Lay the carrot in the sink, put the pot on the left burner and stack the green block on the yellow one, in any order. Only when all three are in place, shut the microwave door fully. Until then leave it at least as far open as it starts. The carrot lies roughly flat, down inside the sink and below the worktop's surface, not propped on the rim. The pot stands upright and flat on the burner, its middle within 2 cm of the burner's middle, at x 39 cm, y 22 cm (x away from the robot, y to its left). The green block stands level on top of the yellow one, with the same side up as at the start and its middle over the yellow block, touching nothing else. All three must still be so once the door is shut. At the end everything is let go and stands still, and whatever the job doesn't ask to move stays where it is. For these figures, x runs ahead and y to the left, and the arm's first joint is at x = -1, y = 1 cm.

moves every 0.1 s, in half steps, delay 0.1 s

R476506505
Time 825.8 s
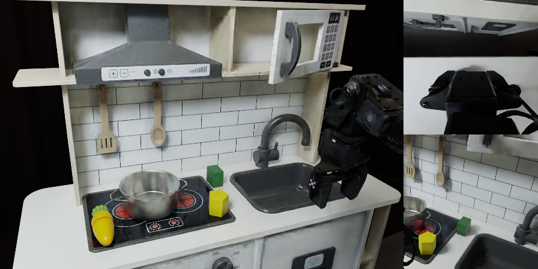C521 R552567361505599510409508459053

R449510512504500502500
R432512514507494503500
R426516516506494501500
R423518516504494502500
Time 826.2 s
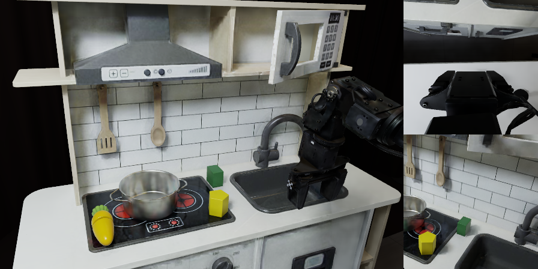C521 R541569362502599513408507461053

R451512510
R452512512503496500500
R436512516
R423516516506498501500
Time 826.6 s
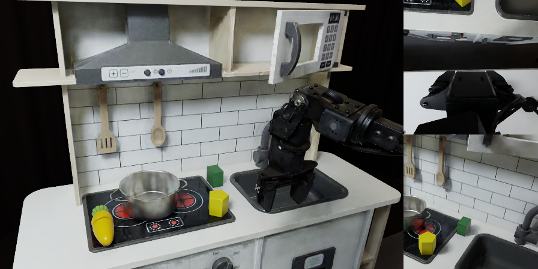C521 R531572364502599514408507461053

R447510511
R447510511
R433512516505498504500
R420516515505498504500
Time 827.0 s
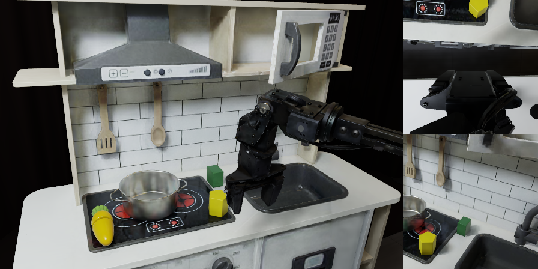C521 R519574367501599517408507461053

R445512510
R445512510504496502500
R432512514507498503500
R420518513507498503500
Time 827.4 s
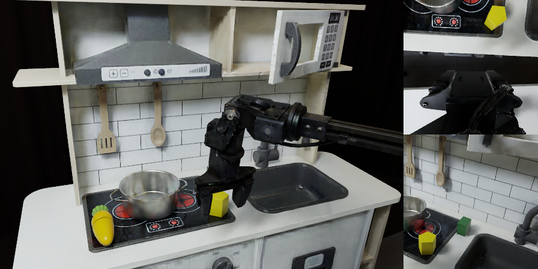C521 R508576369499598519408507462053

R444516508
R444514508
R430514513505500504500
R420518513507500503500
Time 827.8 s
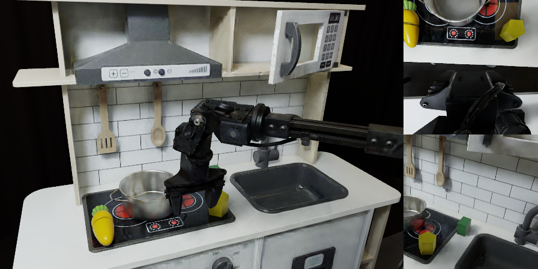C521 R497579371498598522407506463053

R446516507
R444516508504498502500
R430514513506498505500
R420520513505498504500
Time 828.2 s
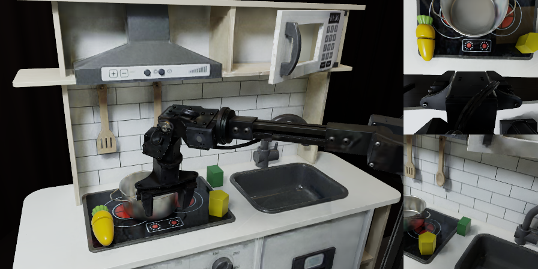C521 R486581373497597525407506463053

R446518507
R447518506504498502500
R440514509505500504500
R440516506
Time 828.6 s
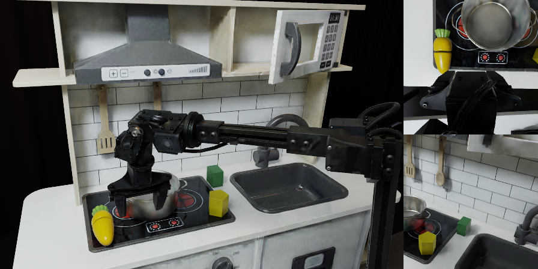C521 R475583376495596527407505464053

R452516505504498502500
R462514505
R467512502
R470508502
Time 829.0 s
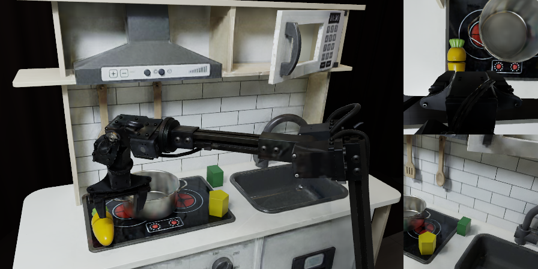C521 R468585377494596528407505464053

R474508501504500502500
R477508499
R477506499
R477506499
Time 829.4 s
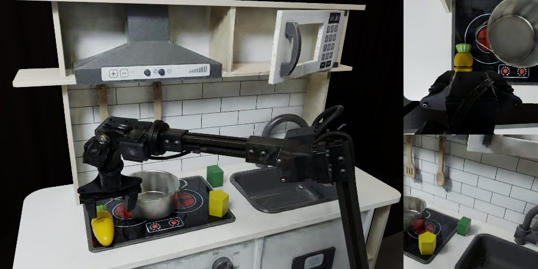C521 R465586377493596529407504464053

R478508501
R483506497
R490506497
R492502496
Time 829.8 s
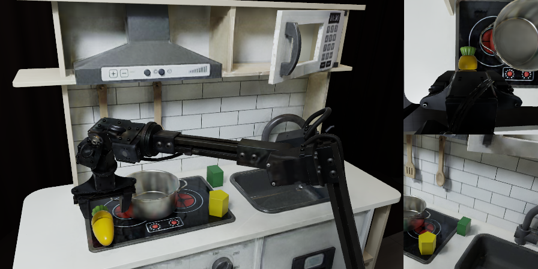C521 R463586378494596529407504464053

R493502497
R493502497
R493502497
R493502497
R496500501
hold
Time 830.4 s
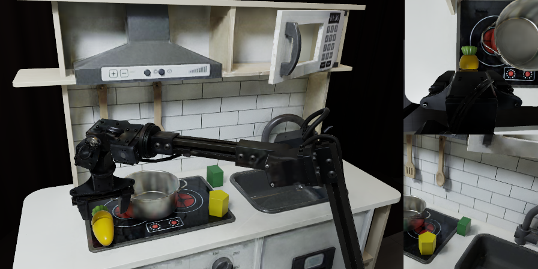C521 R462586377494595529407505464053

hold
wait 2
R497518507
R494536512
R493546515
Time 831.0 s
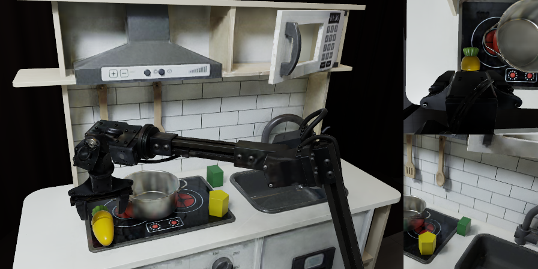C521 R461588378492595530407503463053

R497548517
R500538514
R505528514
R507516513502502499460
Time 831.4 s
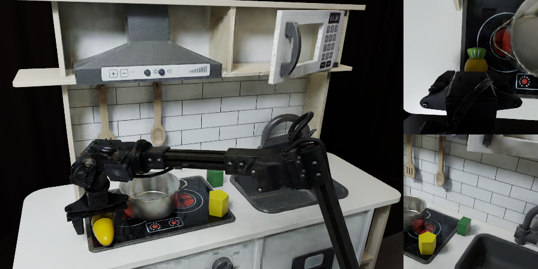C521 R459595378492595529408504462053

R505508511502502499460
R504504509500502500461
R505504507499502498467
R505504507499502498467
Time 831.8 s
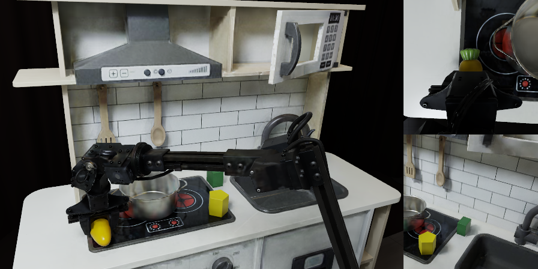C521 R459596379492595530408504462033

R505504507500502500467
R503486505
R503464505
R505456507
R500452503
R501468502
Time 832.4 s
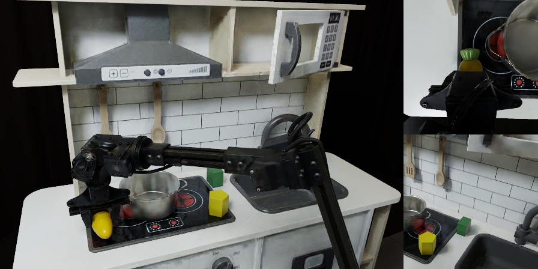C521 R460591380494595531407506464033

R500484500
R502492499
R502492499
R503492500
R502492499
R500494500
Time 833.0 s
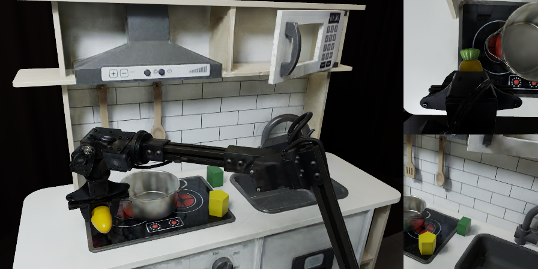C521 R460590380494595531407506464033

R500496500
R500496500
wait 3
R503474498
R507450495
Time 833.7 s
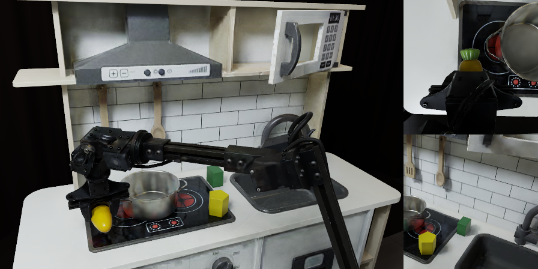C521 R460589380495595531407507463033

R526444509
R547454521
R562472532
R567486538
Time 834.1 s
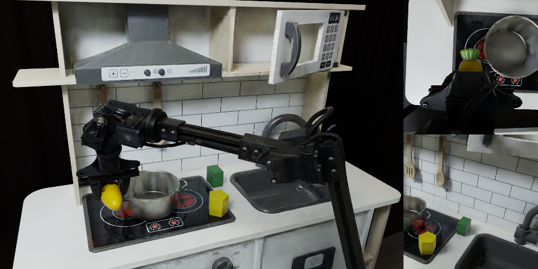C521 R468579384494595531407507463033

R566492537
R543492523
R545492525
R554494528
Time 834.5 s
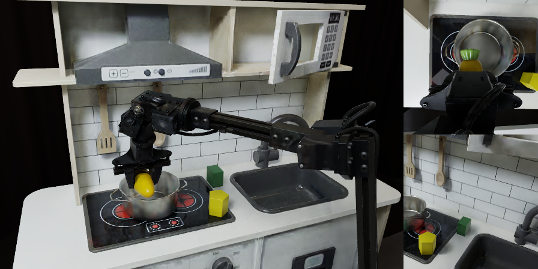C521 R478578389494595530408506462033

R566494537
R546494526
R545498525
R553504529
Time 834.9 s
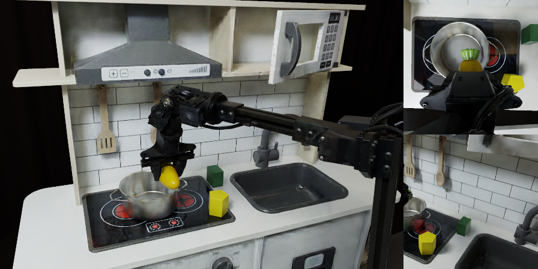C521 R489577395494595530408506462033

R564502538
R544498527
R543506526
R553516529
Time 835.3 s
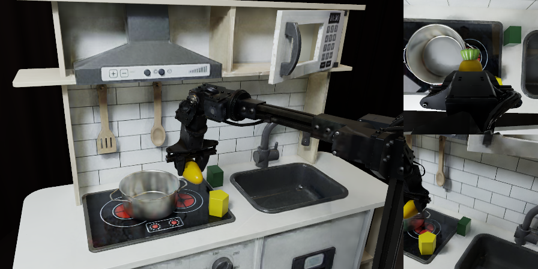C521 R499578401493595530408506462033

R566518537
R544510527
R542514524
R548520530
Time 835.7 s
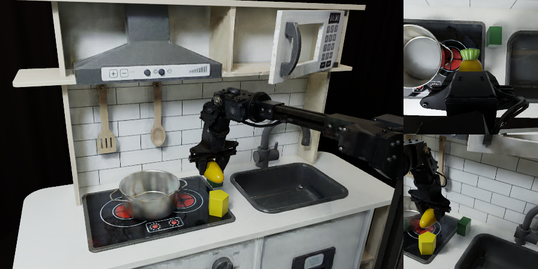C521 R509581407493595530408505462033

R561524537
R544518527
R542520524
R548526530
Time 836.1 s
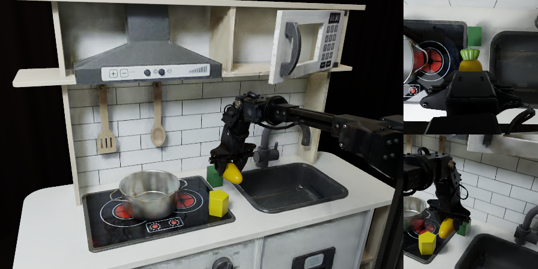C521 R519584413493595530408505462033

R563528536
R543522526
R540526525
R548532532
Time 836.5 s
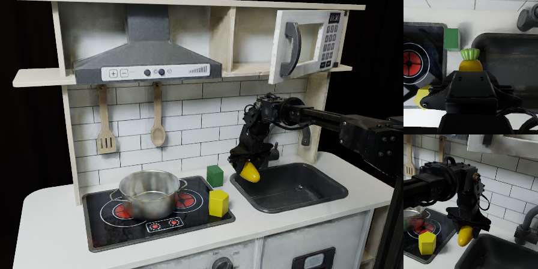C521 R528586419492594532408505462033

R562536539496504501490
R543528526496504501490
R539536524
R539544531
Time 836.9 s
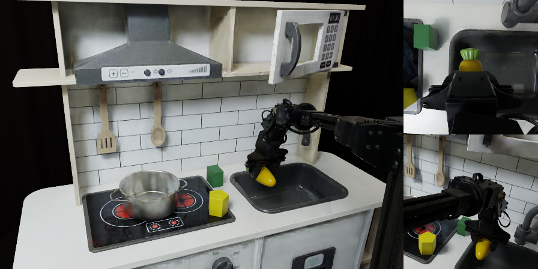C521 R538591424492595530408504462033

R543546529
R531556520
R517562513
R510558507
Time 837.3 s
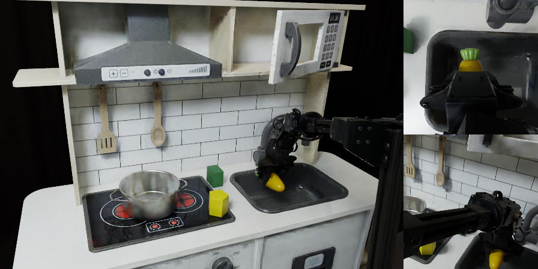C521 R544599429492594532407505463033

R506554501
R502546499
R499540498
R500532497
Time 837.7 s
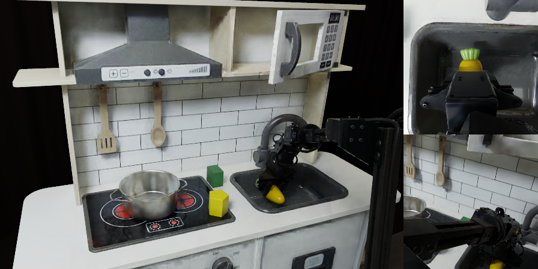C521 R545606430492595531407504463033

R499528498
R499522498
R500522497
R500524497
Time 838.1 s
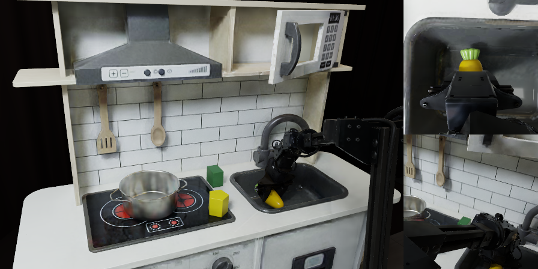C521 R545609430492595531407504463033

R500528497
R502524499
R500518497497500500520
R500514497497500500520
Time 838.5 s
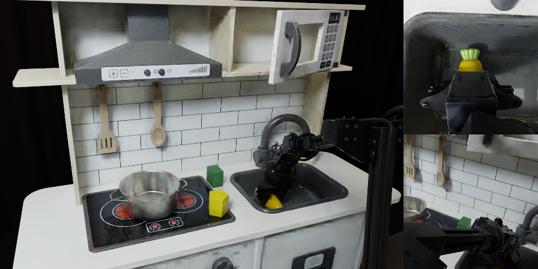C521 R545612430492595531407504463035

R499512498497502500517
R500512497
R499510498
R498510497
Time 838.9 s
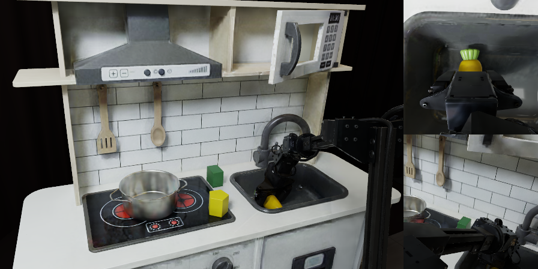C521 R545612430492595531407504463052

R499508498
R499506498
hold
hold
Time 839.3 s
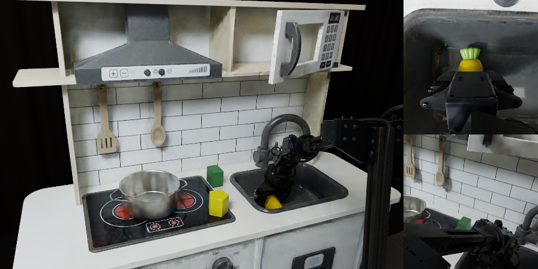C521 R545613430492595530407504463052

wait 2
R502476499
R502452499
R487426492500494500480
R479410488502490499480
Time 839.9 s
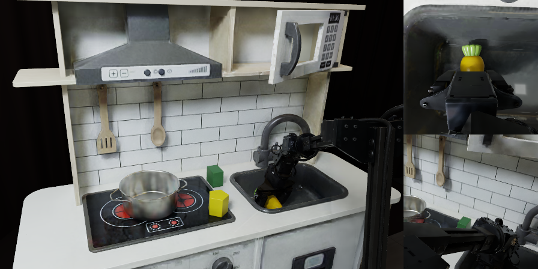C521 R545609428492596525408502462043

R461408469501480494489
R436414452499470491500
R423418444497468492500
R420420444500466493500
